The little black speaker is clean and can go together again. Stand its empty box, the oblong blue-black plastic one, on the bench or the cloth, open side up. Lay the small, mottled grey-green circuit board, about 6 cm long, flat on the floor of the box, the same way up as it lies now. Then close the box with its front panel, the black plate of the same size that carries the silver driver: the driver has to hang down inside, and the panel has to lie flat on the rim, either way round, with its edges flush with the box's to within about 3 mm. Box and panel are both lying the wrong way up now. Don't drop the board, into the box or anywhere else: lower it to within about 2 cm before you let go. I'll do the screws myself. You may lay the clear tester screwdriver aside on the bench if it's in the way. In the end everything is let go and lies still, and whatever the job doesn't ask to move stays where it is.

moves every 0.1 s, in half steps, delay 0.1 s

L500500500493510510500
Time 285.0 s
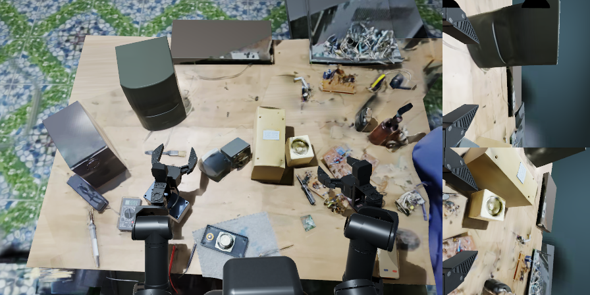C567 R592785351474559577595501531108e592778229 L453788372515527595599499484108e441783227

L502500499484518522500
L498488501485522529500
L504486502485524527500e414468546
L502490503485522527500e417462549
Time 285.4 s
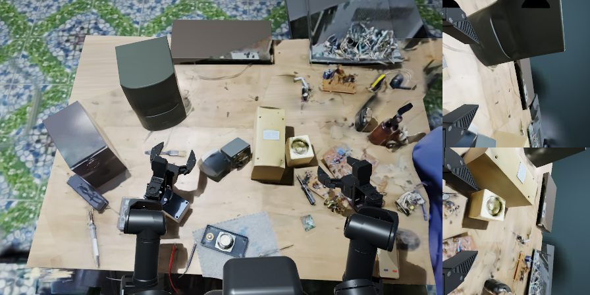C567 R592785351474559577595501531108e592778229 L453789371522540589595511471108e431780232

L504490502486524528500
L507490500485526527500
L502490499485524527500
L499492498485524527500
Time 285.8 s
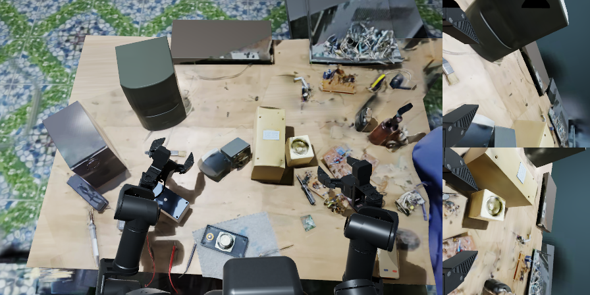C567 R592785351474559577595501531108e592778229 L454788370528555579585524454108e416772242

L502494496485524527500
L498494494485524527500
L498494491485526527500
L494496489487526525500
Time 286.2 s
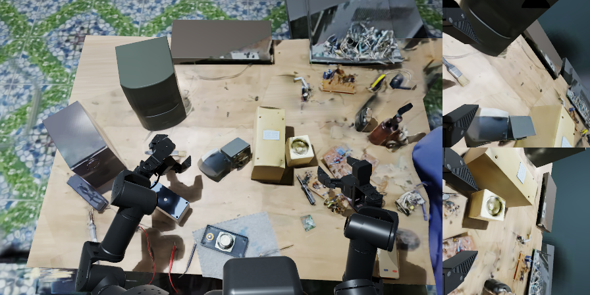C567 R592785351474559577595501531108e592778229 L454787368530568566570531436108e406760251

L496498485487526525500
L494500479487528525500
L493500475485528524500
L486502468485528524500
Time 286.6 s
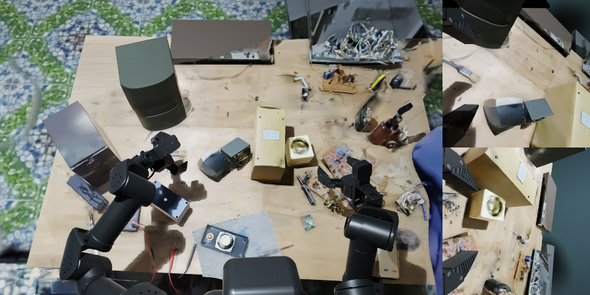C567 R592785351474559577595501531108e592778229 L453787364529580553550534420108e399748258

L488502464487530523500
L484506457487530523500
L482510451487530523500
L480512445489530521500
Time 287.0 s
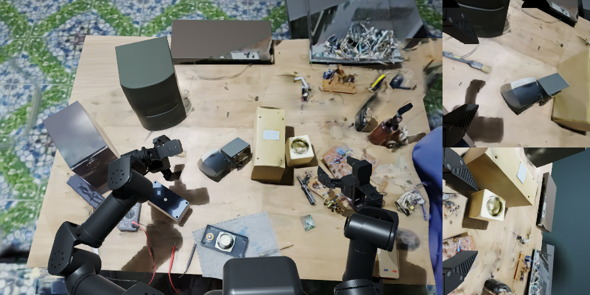C567 R592785351474559577595501531108e592778229 L450788356525589538526531409108e395739259

L481512442487530520500
L480514437487532520500
L480514437487532520500
L477514437488532517500
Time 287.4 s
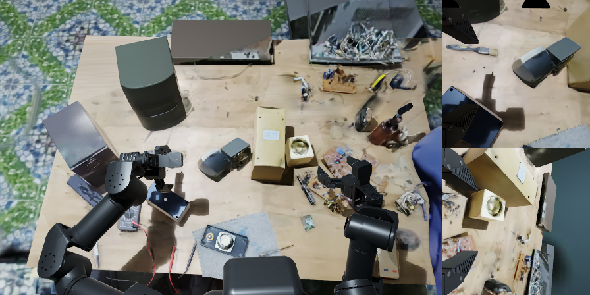C567 R592785351474559577595501531108e592778229 L446792342518596522498523403108e391734256

L478514439487534515500
L479514446487532515500
L483512455490530513500
L488508471495520509500
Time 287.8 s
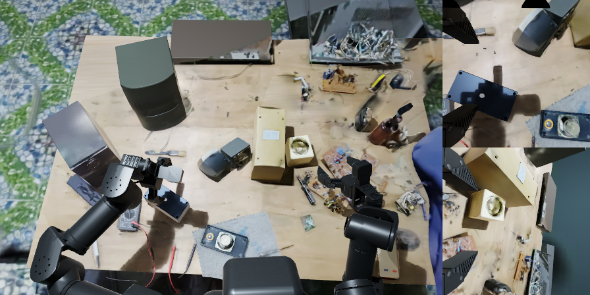C567 R592785351474559577595501531108e592778229 L442794330512599510473513405108e389731254

L487506477493518508500
L490504477492520506500
L490504480493518508500
L492504486496512505500
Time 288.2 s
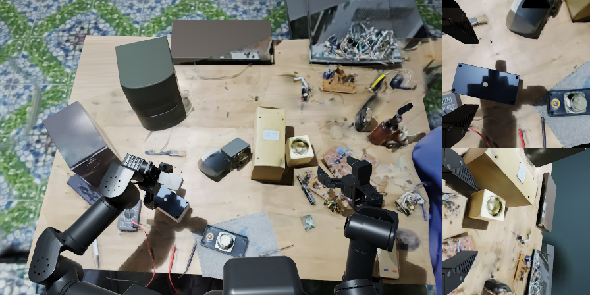C567 R592785351474559577595501531108e592778229 L441795326509600504461507408108e388730254

L496504488495512504500
L494504489494514505500
L494502489495516504500
L496502488495516504500
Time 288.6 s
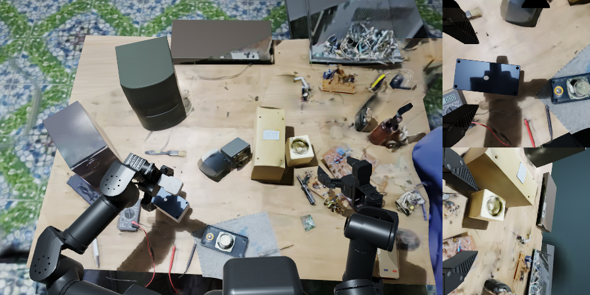C567 R592785351474559577595501531108e592778229 L440796323506600500452503412108e389730255

L494502489495512504500
L499502496498506501500e499488506
Le498488504
hold
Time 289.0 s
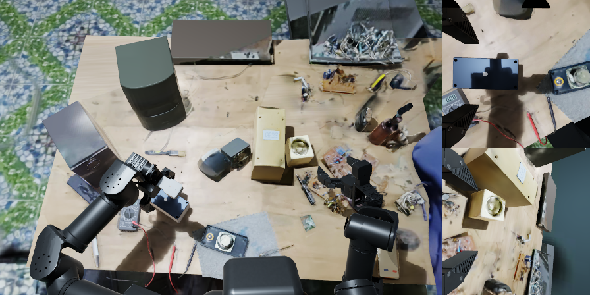C567 R592785351474559577595501531108e592778229 L439797322504600497446500416108e389730255

hold
hold
L501528502
L504560502500504500500
L503570498
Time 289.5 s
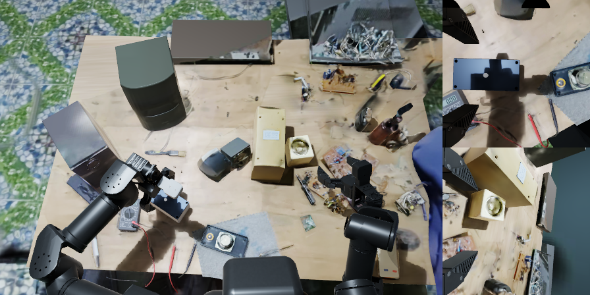C567 R592785351474559577595501531108e592778229 L439800323504600498446501416108e389730255

L504564495
L502558496
L504548495
L504536495
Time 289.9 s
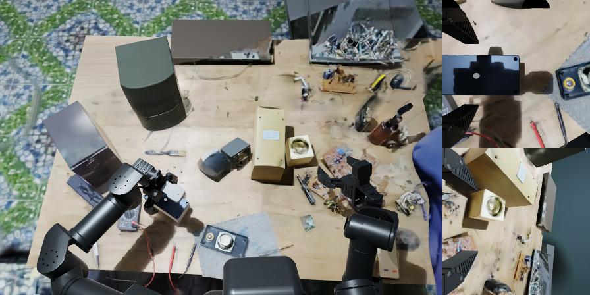C567 R592785351474559577595501531108e592778229 L440812322504600498445500416108e391733256

L502520499498500501460
L500510497498500501460
L502502499500500500460
L502502499500502500460
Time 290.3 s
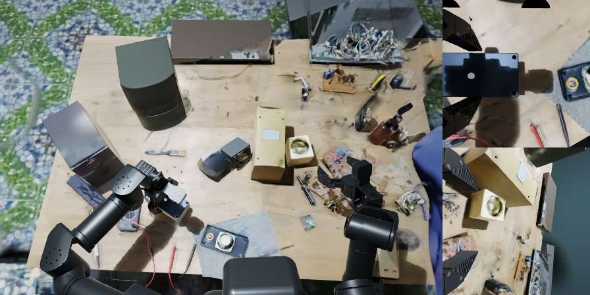C567 R592785351474559577595501531108e592778229 L440815322504600497445500416084e391735257

L499502498500502500460
L499502498500500500460
L500502500500500500460
L500486500
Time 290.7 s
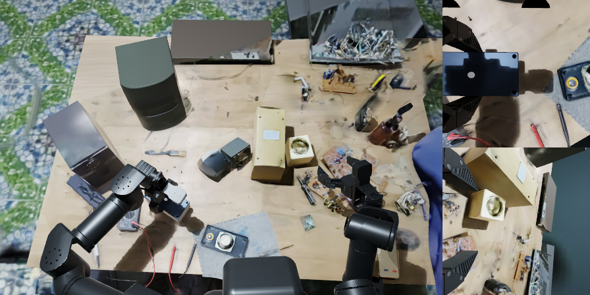C567 R592785351474559577595501531108e592778229 L440815322504600497445500417080e391735257

L500468500
L500444503
L501432504
L501454504
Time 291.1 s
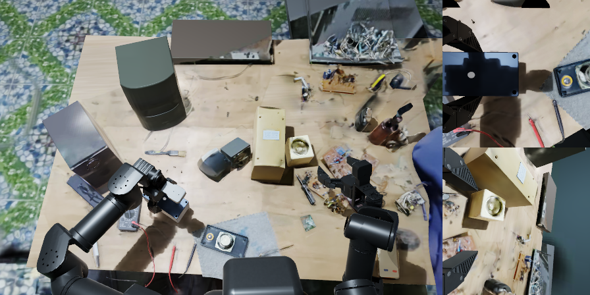C567 R592785351474559577595501531108e592778229 L440808321503600496445499417080e390733256

L501482504
hold
hold
R491498495502486493500 L510492497494496489490
R483496491506472488500 L522486496490492477490
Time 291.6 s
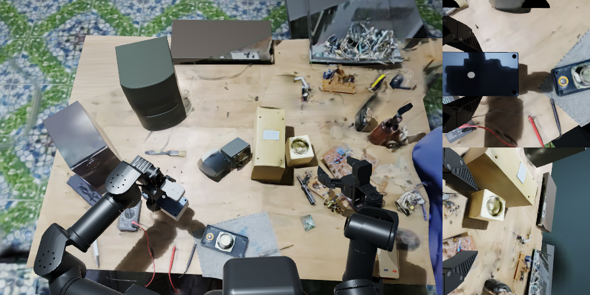C567 R591785351473558577594500533108e593778228 L441804321505600496445500417080e390731256

R477498483507466487500 L524482499489490473490
R474500479506466488500 L528480496488490471490
R465498474505466491500 L536476495488490469490
R458494472508466494500 L544472494487490467490
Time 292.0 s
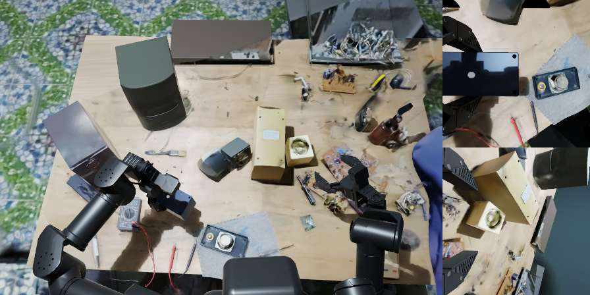C567 R585783348459557572583491554108e600775223 L447799320526596489450503413080e390731256

R449490466509466498500 L551468491487492467490
R445490464506470501500e521486471 L560466492490492467490
R465494477503482500500e517490482 L542478496494496479490
R462492474504482502500 L541478494494496482490
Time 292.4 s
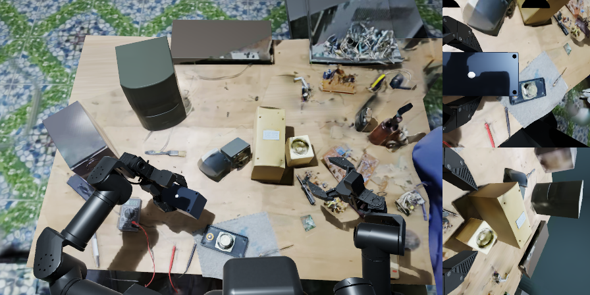C567 R574781342445553564570487571108e604773218 L457793318547587483457506410080e390732255

R444488467506478505500 L557470492492494476490
R450488471505480506500 L555474493493496478490
R448488469505480509500 L555474493493496478490
R443486468506480511500 L564470494492494476490
